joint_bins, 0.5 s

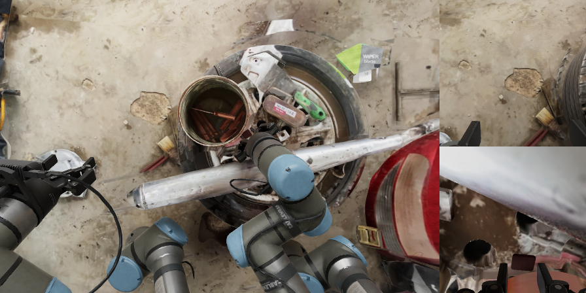R joints -52 -82 -119 -50 91 174, 460 -71 224, 21 21 -95, -71 71 0, 33. L joints -45 -55 -110 -86 71 40, 376 334 403, 46 -3 -88, 2 -100 5, 88. Camera 466 -16 990, -6 3 -100, 8 -100 -4

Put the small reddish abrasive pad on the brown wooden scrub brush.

128 127 126 131 128 128 97 128 128 128 128 128 128 255
